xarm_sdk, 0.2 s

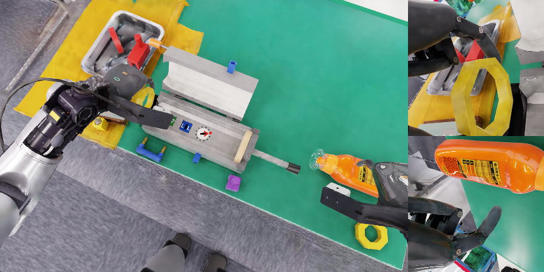R 421 -228 141, 9 -3 -100, 97 23 8, 92, tips 45 74 148, 58 159 151, 32 95 72, 10 104 72, -13 111 70. L 387 355 102, 1 0 -100, -100 -4 -1, 73, tips 47 -105 136, 49 -163 153, 18 -97 70, -3 -104 71, -18 -108 68. Camera 203 77 759, 25 12 -96, 45 -89 0
right.set_servo_cartesian([421.4, -228.1, 141.4, 175.6, 2.8, 103.0])
right.set_gripper_position(794)
right.move_thumb(44.6, 74.2, 148.0)
right.move_index(58.5, 159.3, 151.3)
right.move_middle(32.3, 95.3, 71.7)
right.move_ring(9.9, 104.0, 72.4)
right.move_little(-13.2, 111.4, 70.1)
left.set_servo_cartesian([387.3, 355.1, 101.5, -179.4, 0.0, -87.6])
left.set_gripper_position(638)
left.move_thumb(46.9, -104.5, 135.7)
left.move_index(48.7, -162.5, 153.4)
left.move_middle(18.2, -96.7, 69.6)
left.move_ring(-2.6, -103.7, 70.7)
left.move_little(-18.5, -107.7, 67.7)

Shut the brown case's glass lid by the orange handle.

right.set_servo_cartesian([440.3, -283.1, 137.5, 178.6, 6.9, 96.6])
right.set_gripper_position(842)
right.move_thumb(44.6, 74.4, 148.0)
left.set_gripper_position(587)
left.move_thumb(47.0, -103.8, 136.2)
left.move_index(48.7, -162.1, 153.4)
left.move_ring(-2.6, -103.7, 70.8)
